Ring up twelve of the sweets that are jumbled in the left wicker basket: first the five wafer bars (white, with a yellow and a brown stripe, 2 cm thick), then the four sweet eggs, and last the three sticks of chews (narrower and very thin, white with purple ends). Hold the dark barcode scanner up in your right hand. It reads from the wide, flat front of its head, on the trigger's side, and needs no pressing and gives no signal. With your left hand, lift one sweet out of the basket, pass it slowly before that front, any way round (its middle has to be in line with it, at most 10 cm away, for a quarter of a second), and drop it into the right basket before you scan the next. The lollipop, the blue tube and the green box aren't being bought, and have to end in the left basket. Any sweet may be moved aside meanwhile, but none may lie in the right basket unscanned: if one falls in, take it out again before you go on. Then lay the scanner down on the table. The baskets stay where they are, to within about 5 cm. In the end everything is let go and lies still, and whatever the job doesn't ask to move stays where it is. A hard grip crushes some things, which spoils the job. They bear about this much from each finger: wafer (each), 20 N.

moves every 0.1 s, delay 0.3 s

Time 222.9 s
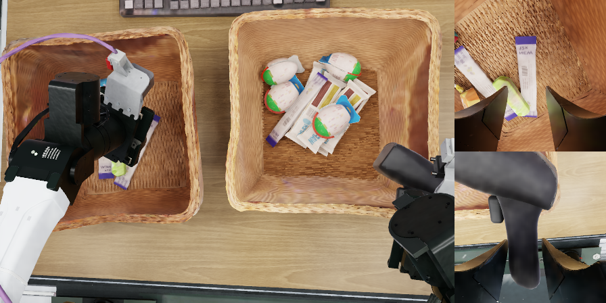C584 R545659230504592539600500490040 L436704265518594530589497455045

L502500507504499501500
L502499505503499501500
L502500503
L502500503
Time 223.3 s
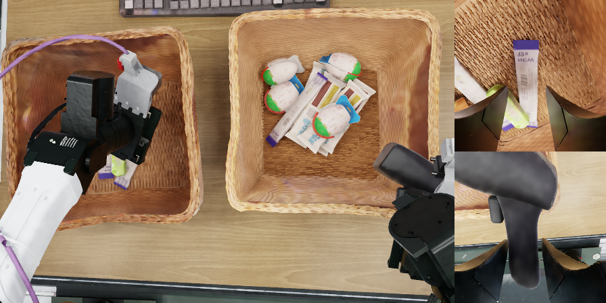C584 R545659230504592539600500490040 L436707266518594531590498455045

L502500502
hold
hold
hold
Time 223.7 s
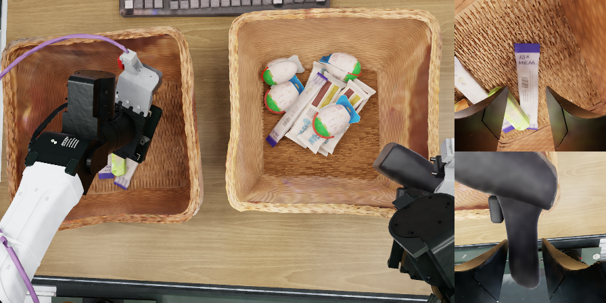C584 R545659230504592539600500490040 L437707266517593532590499456045

hold
hold
hold
L500502500
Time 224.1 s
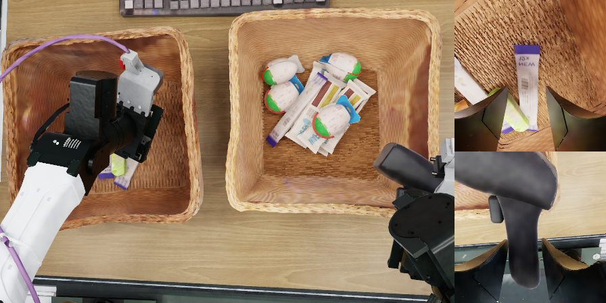C584 R545659230504592539600500490040 L437707266516593532590499456045

L500505500
L500505500
L500507500
L501508500
L501508500
L501510500
L501511501500500500500
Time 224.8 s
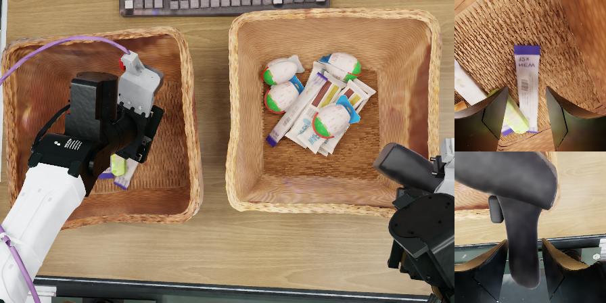C584 R545659230504592539600500490040 L437708266516593533590500456045

L500510500
L501511500
L501510501
L501509501
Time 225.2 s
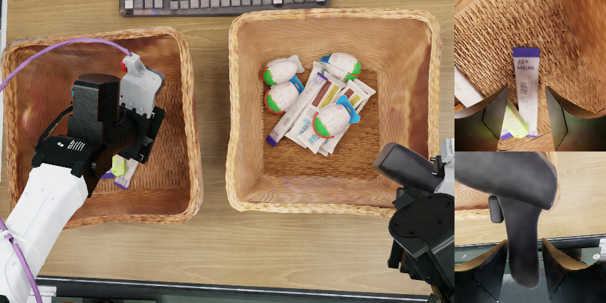C584 R545659230504592539600500490040 L437710266517593533590500456045

L500507500
L500505500
L500503501
L500504500
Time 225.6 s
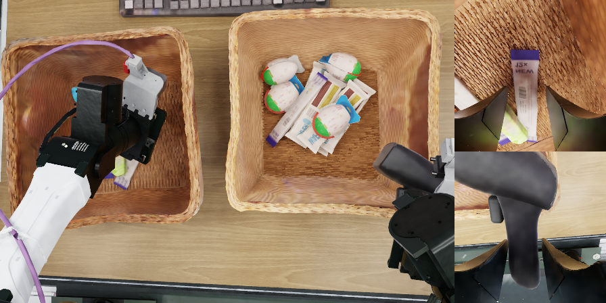C584 R545659230504592539600500490040 L437712266517593533590500456045

L500504500
L500503500
L500503500
L500503500
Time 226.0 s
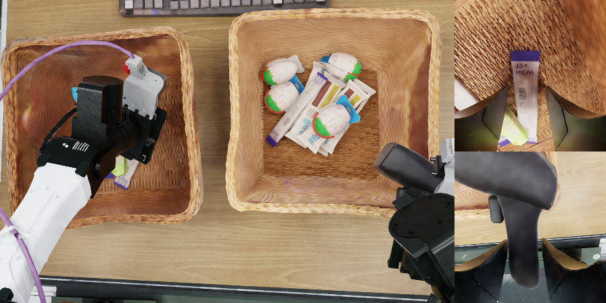C584 R545659230504592539600500490040 L437712266517593534590500456045

L500503500
L500503500499499499500
L500503500499499498500
L500503500499499498495
L500503500499500498495
L501503499499500498495
L501503499499500499491
L501503499499500499495
L501503499499500498491
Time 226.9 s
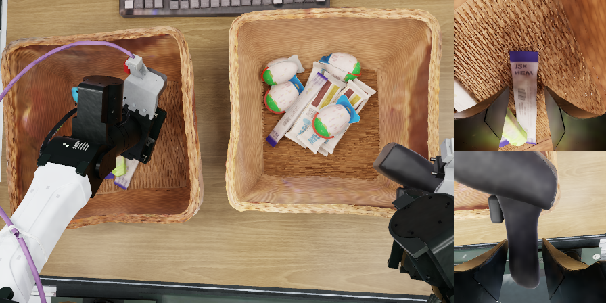C584 R545659230504592539600500490040 L437712266517593534590499456041

L501503498498501498491
L502503497498501498495
L501503497498501498491
L501503497498501498491
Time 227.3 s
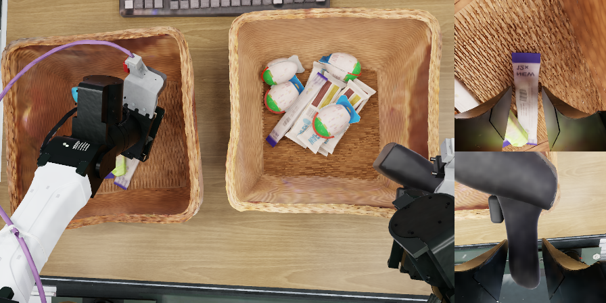C584 R545659230504592539600500490040 L437712267517592534590500457031

L501503497498501498495
L501503497498501498495
L501503497498501498495
L501503497498501499506
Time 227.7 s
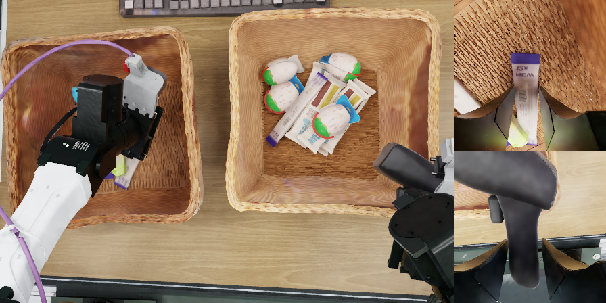C584 R545659230504592539600500490040 L437712267517592534590500457029

L501503497
L501503497
L501503497
L501503497
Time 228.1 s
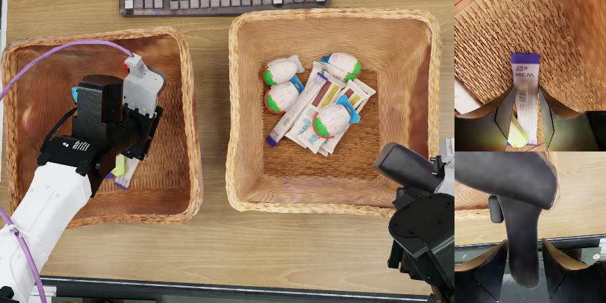C584 R545659230504592539600500490040 L437712267517592534590500457029

L501503497
L501503497
L500496498
L500488499
L500476500501501497500
L500464502504501496500
L500451509518501491500
L499438516532500486500
L500436521541500483500
L501441523543501483500
L504452526537502486500
